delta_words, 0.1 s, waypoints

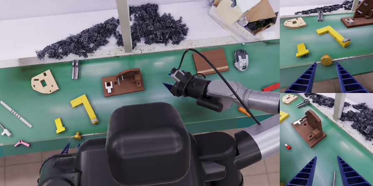R 130 1023 273, -66 63 41, 53 0 85, 51. L -316 1094 -35, 3 42 91, 100 -1 -3, 48. Camera 1159, 0 98 20, 100 0 0

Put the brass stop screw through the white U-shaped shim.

R right 1 up 1 near 1 tipaway 0 close 1 L down 15 away 5 tipaway 7 ccw 1 open 1
